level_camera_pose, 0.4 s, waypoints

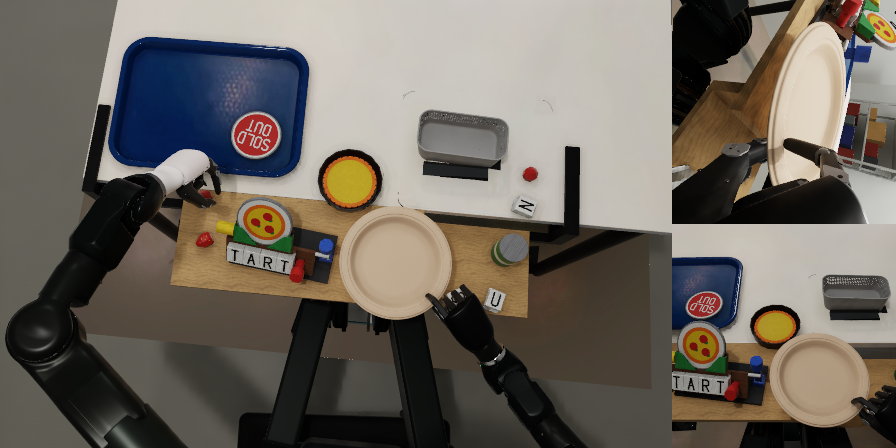R 177 1191 121, -62 47 63, -33 -89 33, 2, tips 0 109 179, 2 128 175, -8 100 123, -30 101 120, -51 110 120. L -233 1097 296, 46 83 -32, 17 27 95, 19, tips 12 113 182, 12 147 184, 14 106 127, 37 110 123, 59 116 121. Camera 1233, 0 98 22, 100 0 0
R544798280438547563467411533002t500500500i500500500m500500500r500500500l500500500 L442774324546583468517527595019t500500500i500500500m500500500r500500500l500500500

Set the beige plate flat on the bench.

R544801280439551561465414537000 L442774324546583468517527595025t500501500
